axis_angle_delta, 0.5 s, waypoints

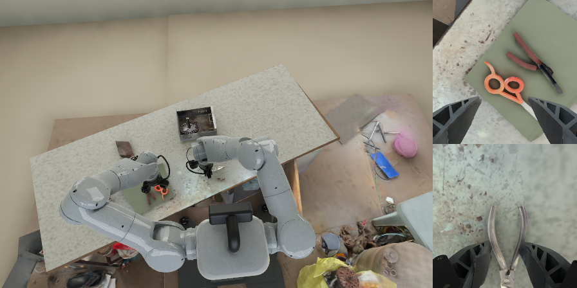R 395 62 31, 0 -1 -100, 99 16 0, 36. L 318 308 80, 0 0 -100, 42 91 0, 60. Camera -97 45 1282, 46 -3 -89, -8 -100 -1

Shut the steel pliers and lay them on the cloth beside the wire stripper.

right position: -0.1 0.2 -0.7; rotation: 0.71 0.40 -0.58 0.6; gripper: 0.0
left position: 0.0 0.0 0.0; rotation: 0.70 -0.20 -0.68 0.1; gripper: 6.0
